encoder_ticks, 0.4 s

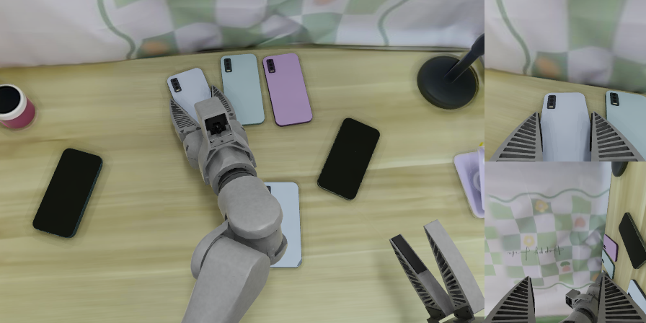R joints -138 -18 27 -131 114 -30 24, 341 -235 180, 92 40 2, 0 5 -100, 95. L joints 69 -16 25 -95 -10 33 53, 627 74 18, 81 30 -51, 34 -94 0, 69. Camera 255 13 773, 31 -3 -95, -2 -100 3
477,1843,2353,559,3346,1702,2321,95,2835,1863,2330,970,1936,2424,2650,69

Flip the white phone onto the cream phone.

477,1843,2353,559,3346,1702,2321,96,2895,1897,2320,805,1889,2483,2586,52
